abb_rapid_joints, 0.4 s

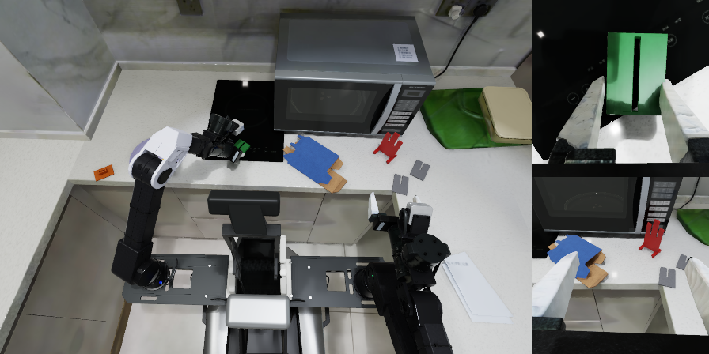R joints 1 27 -15 -4 -4 1, 158 -332 254, 99 -5 -12, -6 -100 -1, 101. L joints -26 131 -75 -1 -7 6, 440 111 40, 48 -32 -82, -57 -82 -2, 50. Camera -147 -36 888, 49 3 -87, 4 -100 -2
T_ROB_R: MoveAbsJ [0.6,26.6,-14.5,-4.2,-4.2,1.4], vmax, fine, tool0;
T_ROB_R: g_MoveTo 101.0;
T_ROB_L: MoveAbsJ [-26.4,131.2,-74.7,-1.4,-7.4,5.6], vmax, fine, tool0;
T_ROB_L: g_MoveTo 50.2;

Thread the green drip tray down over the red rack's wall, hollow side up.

T_ROB_R: MoveAbsJ [0.2,47.4,-24.3,-8.0,-3.4,0.9], vmax, fine, tool0;
T_ROB_L: MoveAbsJ [-27.2,125.3,-68.0,-9.6,-9.0,11.8], vmax, fine, tool0;
T_ROB_L: g_MoveTo 39.4;
